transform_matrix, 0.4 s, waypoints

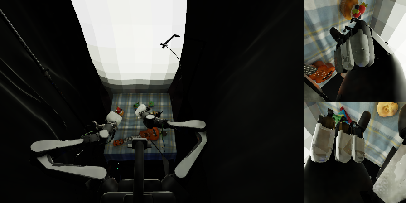R 451 -39 57, -10 -4 -99, -87 -48 11, 50, tips 40 112 72, 44 41 85, 26 79 3, 39 82 -12, 57 74 -22. L 368 200 97, -1 0 -100, 96 -29 0, 54, tips 21 -112 82, 23 -37 89, 19 -76 14, 35 -76 4, 52 -75 -7. Camera -110 -32 1122, 55 -4 -83, -4 -100 2
right matrix: 0.483 -0.870 -0.100 0.451 -0.876 -0.481 -0.044 -0.039 -0.010 0.108 -0.994 0.057; gripper: 0.050; thumb: 0.040 0.112 0.072; index: 0.044 0.041 0.085; middle: 0.026 0.079 0.003; ring: 0.039 0.082 -0.012; little: 0.057 0.074 -0.022
left matrix: 0.290 0.957 -0.005 0.368 0.957 -0.290 -0.001 0.200 -0.002 -0.005 -1.000 0.097; gripper: 0.054; thumb: 0.021 -0.112 0.082; index: 0.023 -0.037 0.089; middle: 0.019 -0.076 0.014; ring: 0.035 -0.076 0.004; little: 0.052 -0.075 -0.007

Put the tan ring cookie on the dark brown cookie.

right matrix: 0.455 -0.889 -0.046 0.458 -0.891 -0.454 -0.026 -0.021 0.002 0.053 -0.999 0.012; gripper: 0.048; thumb: 0.040 0.113 0.072
left gripper: 0.060
